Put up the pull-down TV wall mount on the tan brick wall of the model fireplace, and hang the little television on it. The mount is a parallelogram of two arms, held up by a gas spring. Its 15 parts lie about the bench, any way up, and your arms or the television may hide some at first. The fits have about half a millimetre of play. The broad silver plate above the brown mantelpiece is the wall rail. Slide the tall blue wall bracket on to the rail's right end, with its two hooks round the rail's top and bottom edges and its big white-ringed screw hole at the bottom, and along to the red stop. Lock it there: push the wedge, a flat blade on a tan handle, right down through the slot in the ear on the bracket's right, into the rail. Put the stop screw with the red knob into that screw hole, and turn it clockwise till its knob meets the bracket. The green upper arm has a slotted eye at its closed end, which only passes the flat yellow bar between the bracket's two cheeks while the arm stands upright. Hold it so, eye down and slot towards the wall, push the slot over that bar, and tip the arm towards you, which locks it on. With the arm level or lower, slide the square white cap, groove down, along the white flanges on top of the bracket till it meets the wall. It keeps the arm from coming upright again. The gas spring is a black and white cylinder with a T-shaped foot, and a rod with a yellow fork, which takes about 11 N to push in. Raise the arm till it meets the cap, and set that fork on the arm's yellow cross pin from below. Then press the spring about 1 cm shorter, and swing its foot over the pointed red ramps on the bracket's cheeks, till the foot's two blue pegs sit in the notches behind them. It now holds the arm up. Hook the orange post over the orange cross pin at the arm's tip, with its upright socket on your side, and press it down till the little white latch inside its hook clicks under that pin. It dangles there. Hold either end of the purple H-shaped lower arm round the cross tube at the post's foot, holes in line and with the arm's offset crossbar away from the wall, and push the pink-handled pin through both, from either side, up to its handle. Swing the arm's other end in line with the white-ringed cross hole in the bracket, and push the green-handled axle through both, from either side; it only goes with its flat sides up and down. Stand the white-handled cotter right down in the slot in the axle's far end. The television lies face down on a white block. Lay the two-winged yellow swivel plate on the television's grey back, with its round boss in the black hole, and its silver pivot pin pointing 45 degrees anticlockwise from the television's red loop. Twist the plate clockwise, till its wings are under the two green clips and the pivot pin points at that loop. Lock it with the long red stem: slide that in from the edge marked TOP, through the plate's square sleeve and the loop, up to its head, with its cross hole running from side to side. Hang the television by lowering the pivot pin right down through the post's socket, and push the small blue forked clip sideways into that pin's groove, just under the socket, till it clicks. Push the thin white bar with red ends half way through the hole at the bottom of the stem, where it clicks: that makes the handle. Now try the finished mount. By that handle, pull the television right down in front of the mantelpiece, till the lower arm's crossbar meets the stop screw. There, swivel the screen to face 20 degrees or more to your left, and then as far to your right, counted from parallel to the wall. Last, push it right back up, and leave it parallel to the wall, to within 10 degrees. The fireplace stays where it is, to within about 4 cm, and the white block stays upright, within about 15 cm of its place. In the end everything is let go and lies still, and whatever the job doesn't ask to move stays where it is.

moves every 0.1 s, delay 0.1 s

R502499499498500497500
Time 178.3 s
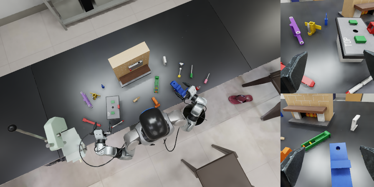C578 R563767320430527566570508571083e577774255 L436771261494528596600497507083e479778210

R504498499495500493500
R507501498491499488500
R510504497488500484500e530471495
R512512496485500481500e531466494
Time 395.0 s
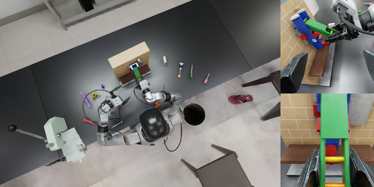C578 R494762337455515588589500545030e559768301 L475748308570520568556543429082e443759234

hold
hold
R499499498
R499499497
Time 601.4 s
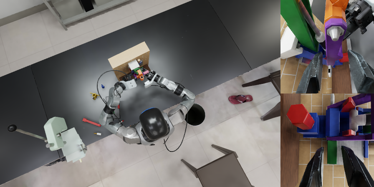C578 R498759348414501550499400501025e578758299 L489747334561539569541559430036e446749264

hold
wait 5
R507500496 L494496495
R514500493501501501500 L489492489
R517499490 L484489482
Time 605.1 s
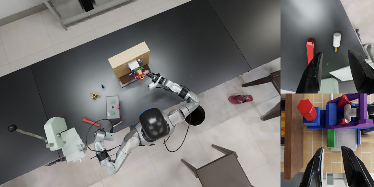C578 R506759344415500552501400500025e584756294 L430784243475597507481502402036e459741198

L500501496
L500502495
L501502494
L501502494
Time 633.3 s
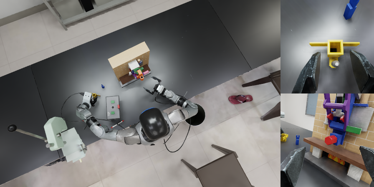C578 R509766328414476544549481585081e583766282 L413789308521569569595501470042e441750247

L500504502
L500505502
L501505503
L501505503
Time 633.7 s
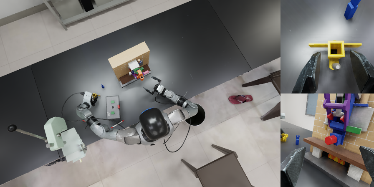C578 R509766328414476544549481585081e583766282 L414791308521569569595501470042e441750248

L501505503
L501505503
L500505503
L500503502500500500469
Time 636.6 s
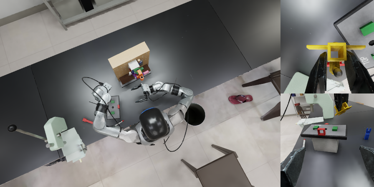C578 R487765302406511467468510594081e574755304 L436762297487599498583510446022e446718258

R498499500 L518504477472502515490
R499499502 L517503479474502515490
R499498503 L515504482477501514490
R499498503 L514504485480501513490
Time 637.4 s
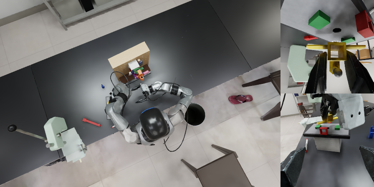C578 R486765301407512464466513593081e573755304 L450766286458576450575499434022e465711277

R499497503 L499508499497499504490
R499497503 L497506502500499504490e510502506
R499497502 L496503504501499503490e508499504
R499497502 L498500503
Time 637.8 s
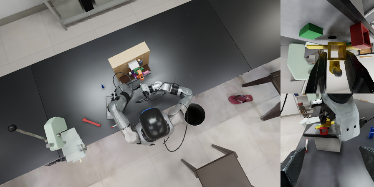C578 R486765301407512464466513593081e573755304 L451770285455571446575497434022e468714280

R499497503 L496498503502499502490
R499497503 L496497503502500502490
R499497503 L496497504502500502490
R499497503 L497497503502500502490
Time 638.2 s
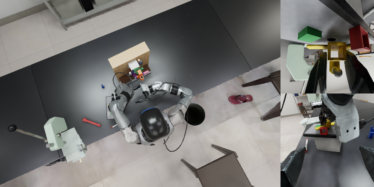C578 R486765301407512464466513593081e573755304 L451770285456571446575497434022e469714280

R499497503 L497497504502500503490
R499498502 L497497504502500503490
R499498501 L497497504502500502490
R499498501 L497497504
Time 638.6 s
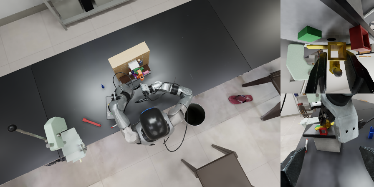C578 R486765302407512465466513593081e573755304 L451770285455571446575497434022e469714280

R500498501 L497497504
R500498501 L498497504
R500498501 L498497504502499502490
L497497504502499503490
L497497504502500503490
L497497504502500503490
L497497504
L497497503
L497497503
L497497504
L497497504
L497497504
L497497504
L497497504
L497497504
L497497504
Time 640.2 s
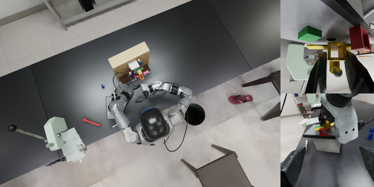C578 R486765302407511465466513593081e573755304 L451770285455571446575497434022e469714280

L497498503
L498499502
hold
hold
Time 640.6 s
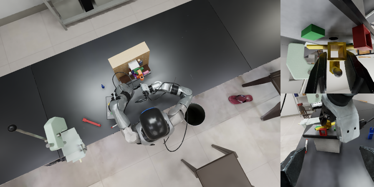C578 R486765302407511465466513593081e573755304 L451770286455571446576499435022e470714280

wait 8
L499501500
L499502499
L499502499
L500502499
hold
hold
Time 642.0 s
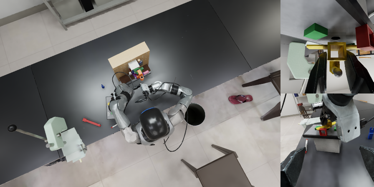C578 R486765302407511465466513593081e573755304 L450770286454571447576500435022e470714280

hold
L500502499
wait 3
L500502499
L500504499
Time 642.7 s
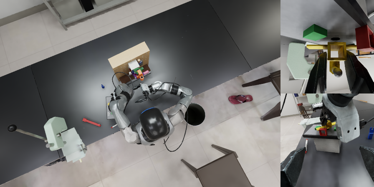C578 R486765302407511465466513593081e573755304 L450770286454571447576500435022e469714280

L501504499
L501504500
L501505500
L500505501e507499503
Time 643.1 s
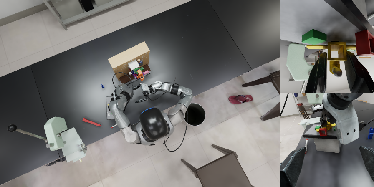C578 R486765302407511465466513593081e573755304 L450771285454571446576499435022e469715281

L500503501e508497502
L502502499
L501501498
hold
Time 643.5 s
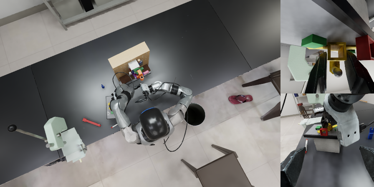C578 R486765302407511465466513593081e573755304 L450772286453571448575500434022e471715281

L500500500500500500490
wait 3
L500500500500503500508
L500500500500505500500
L500500500499509500500
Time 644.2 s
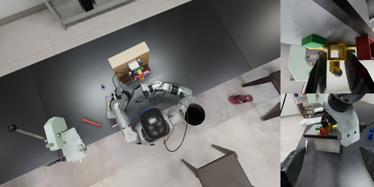C578 R486765302407511465466513593081e573755304 L450772286453571448574501433022e471715281

L500500500499511500500
L500501500499513500500
L501501501499514500500
L501501501499515500500e504492497
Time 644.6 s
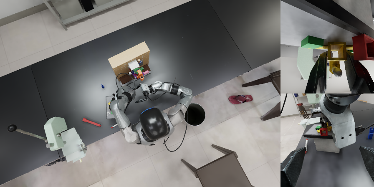C578 R486765302407511465466513593081e573755304 L450772287446571455565501424022e470714280

L501501501499515499500e505491497
L502501499499514499500
L501501497499513499500
L501501498499513499500
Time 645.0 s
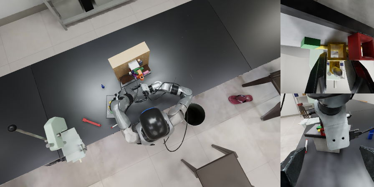C578 R486765302407511465466513593081e573755304 L450772288438571467548501412022e471711279

L502501498499514499500
L502501498499514500500e506491497
L502501498499514500500e508490497
L501501497498513500500
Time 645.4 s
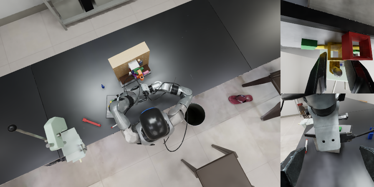C578 R486765302407511465466513593081e573755304 L451772288434571478533502406022e471709278

L500501496498512500500
L500501497498513500500
L501501497498513500500
L501501497499514500500e506492496
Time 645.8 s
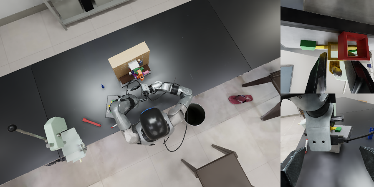C578 R486765302407511465466513593081e573755304 L451772288431571489518501402022e472707277

L501501498499514500500e507491495
L501501496498512500500
L499502495498511500500
L499501496498510500500
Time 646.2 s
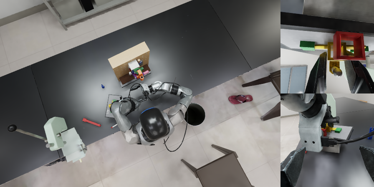C578 R486765302407511465466513593081e573755304 L452772289430571502499502400022e473704275

L499501496498509500500
L500501496498505500500
L500501497e505497500
L500501497e505498500
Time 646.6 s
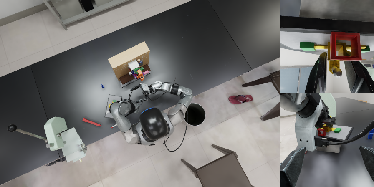C578 R486765302407511465466513593081e573755304 L452772289430571507491502400022e473704275

L499501496
L499501496
L499501496
L499501496
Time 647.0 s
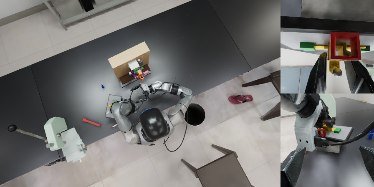C578 R486765302407511465466513593081e573755304 L452772289430571508490502400022e474703274

L499501496
L499501496
L499501496
L499501496
L499501497
L499501498
L499501498
L500501498
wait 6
L500500500499503501500
L501500501500505502500
L501500502500509502500
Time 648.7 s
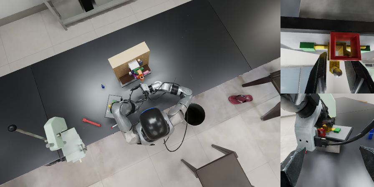C578 R486765302407511465466513593081e573755304 L452772288430571508489501401022e474703275

L501500501500510501500
L501500501500510500500
L501500502500509499500e503495496
L501500502501506499500e504495497
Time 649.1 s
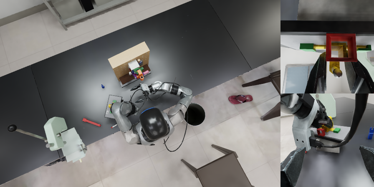C578 R486765302407511465466513593081e573755304 L452772288430570515479500402022e475703275

L501500502501504499500
hold
hold
L501500502
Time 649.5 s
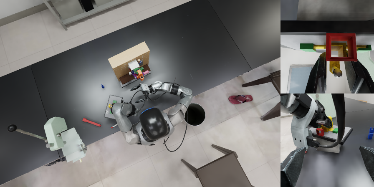C578 R486765302407511465466513593081e573755304 L452772288431570517476500403022e475702274

L501500502
hold
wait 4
L501499501500500500490
hold
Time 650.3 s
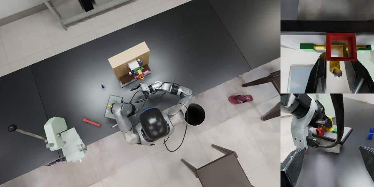C578 R486765302407511465466513593081e573755304 L452772288431570518475500403022e475702274

L500499501500500500514
L499500500500500500512
L499499501500500501508
L498498501
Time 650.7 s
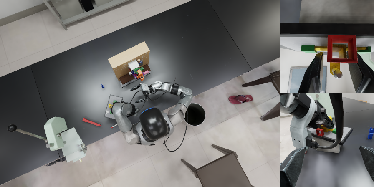C578 R486765302407511465466513593081e573755304 L452773288432571518475501403033e475702274

L498498500
L498498501
L498498501
L498498501
L498498501
L498498501
L498498501
L498498501
L498498501
L498498501
L498498501
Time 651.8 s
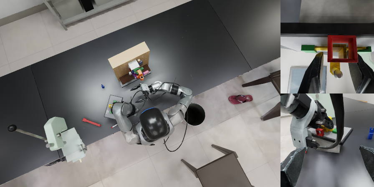C578 R486765302407511465466513593081e573755304 L452773288432571518475500403033e476702274

L498498501
L499498500
hold
hold
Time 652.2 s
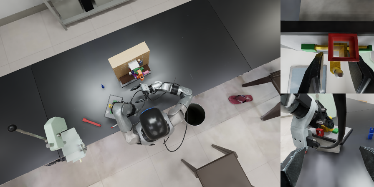C578 R486765302407511465466513593081e573755304 L452773288431571518475500403033e476701273

L500491499
L501482498
L499475499499502497500
L497474498496504493500
L491476500493506486500
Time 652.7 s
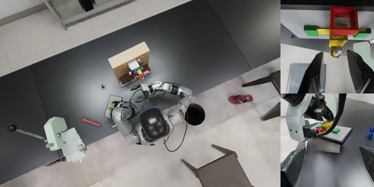C578 R486765302407511465466513593081e573755304 L452765289432571519476503403033e473696264

L487480500490508481500e430516429
L483479502490507477500
L480473505491506478500
L480468506491503477510
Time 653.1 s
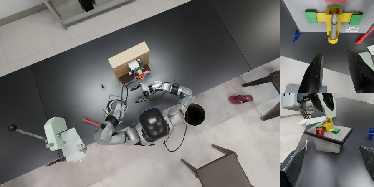C578 R486765302407511465466513593081e573755304 L448758288458589515473503404033e455699242

L483468506493500474510e485518502
L473471504495500473505e485519512
L461472504498502474500
L450487497503506486500
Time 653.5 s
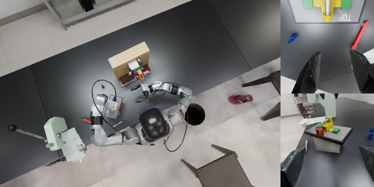C578 R486765302407511465466513593081e573755304 L438751288487599500477498403042e448707240

L445503491507509496500
L450524481506510503500
L456531481506511508500
L462535480505510512500
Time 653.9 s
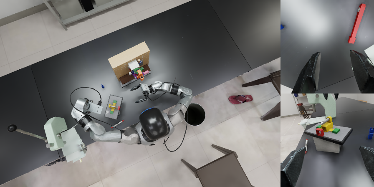C578 R486765302407511465466513593081e573755304 L419756282494600503471501404042e445713245

L465540478503508512500e490522481
L470539480502505511500e492521481
L474534485503504510500
L479525493505503508500
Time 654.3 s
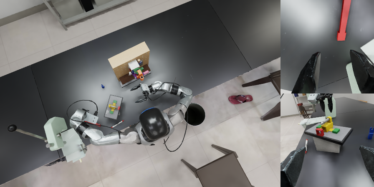C578 R486765302407511465466513593081e573755304 L407772271484599504465498406042e441721239

L481524492504501506500
L486520494504500504500
L489516495504499502500
L494511499504499501500
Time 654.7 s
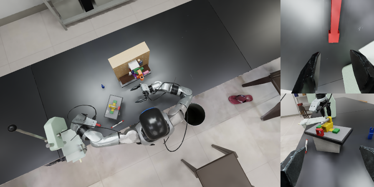C578 R486765302407511465466513593081e573755304 L402782267478597507465498406042e441723237

L495507500503499501500
L497502502
L499500502
L500499503
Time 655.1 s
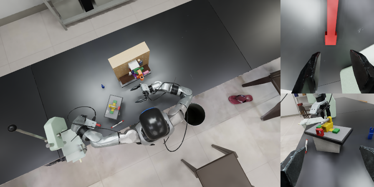C578 R486765302407511465466513593081e573755304 L400784265477597508466500406042e440724236

L500499503
L500499503
L500499503
L500499503
L500499503
L500498503
L500498503
L500499502
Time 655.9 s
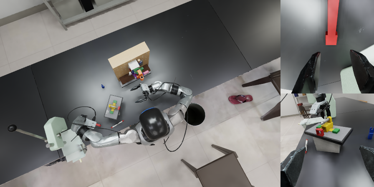C578 R486765302407511465466513593081e573755304 L400784266477597509466500406042e440725236

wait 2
Le500501500
L501500502e499503500
L501500503500501499500e499505499
L501500503e499507499
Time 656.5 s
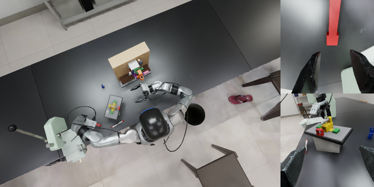C578 R486765302407511465466513593081e573755304 L401785266477597509466501406042e440725236

L499497502e499507497
L499494506e500505496
L498494503e500503496
L498495503e500500497
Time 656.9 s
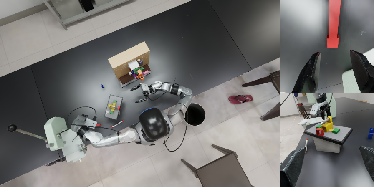C578 R486765302407511465466513593081e573755304 L401786266479597508464500407042e440728236

L499496502
L499498500
hold
hold
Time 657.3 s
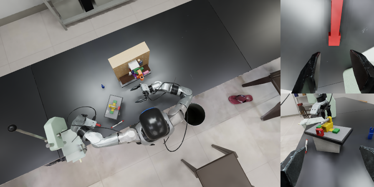C578 R486765302407511465466513593081e573755304 L401785267478597509464501407042e440728236

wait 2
L500499500e500500498
Le500501498
L501499502e500503498
L501499503e499505498
L500498503e499506498
L499497504e499506497
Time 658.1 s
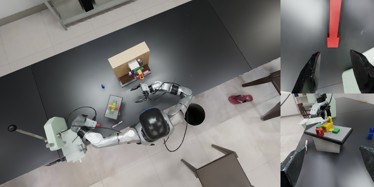C578 R486765302407511465466513593081e573755304 L401785266478597508465499406042e440729235

L499496504e500506497
L499495503e500505497
L499495503e500503497
L499496504e500501498
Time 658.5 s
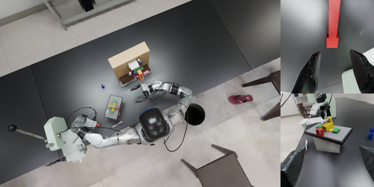C578 R486765302407511465466513593081e573755304 L401785266478597508465500407042e439731235

L500497503
hold
hold
hold
